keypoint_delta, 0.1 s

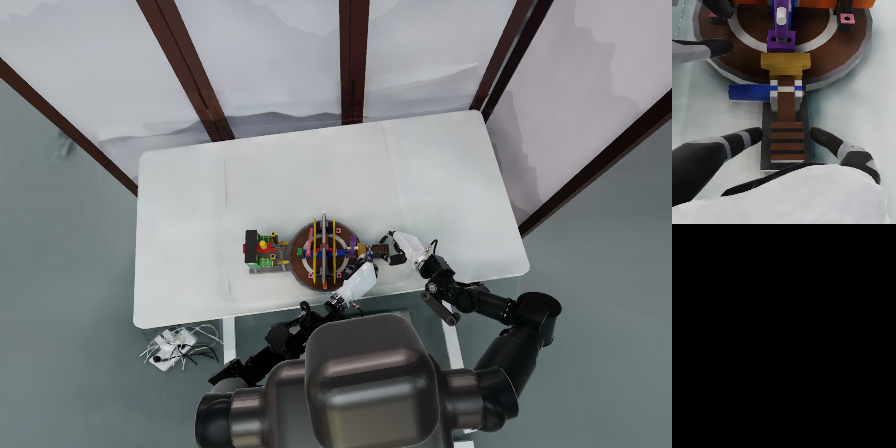R 121 1200 379, -73 68 -2, -5 -2 100, 36, tips -31 127 185, -37 178 193, -34 130 137, -57 133 135, -75 133 133. L 53 1168 330, -9 70 70, 99 -1 13, 27, tips 47 129 181, 54 171 190, 48 129 136, 70 130 131, 89 132 128. Camera 1244, -1 93 36, 100 2 0

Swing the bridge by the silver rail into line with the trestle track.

R500497500500499495500499505t500500500i500499500 L497503496506502499497502498t500500500i500499500r500500500
